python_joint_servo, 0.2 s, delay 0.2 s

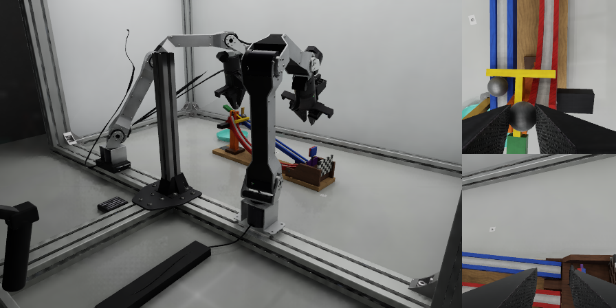R joints 10 82 63 -33 -2 17, 376 -218 207, 60 15 -79, -2 -98 -21, 27. L joints -32 121 121 -79 -12 68, 397 88 206, 26 7 -96, -95 16 -25, 22. Camera -594 -693 500, 72 59 -36, 63 -78 0
right.servo_j([0.181, 1.430, 1.101, -0.571, -0.032, 0.303])
right.gripper.move(0.027)
left.servo_j([-0.565, 2.114, 2.117, -1.379, -0.207, 1.179])
left.gripper.move(0.022)

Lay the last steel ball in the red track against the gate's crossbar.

right.gripper.move(0.026)
left.servo_j([-0.601, 2.101, 2.049, -1.343, -0.253, 1.166])
left.gripper.move(0.009)
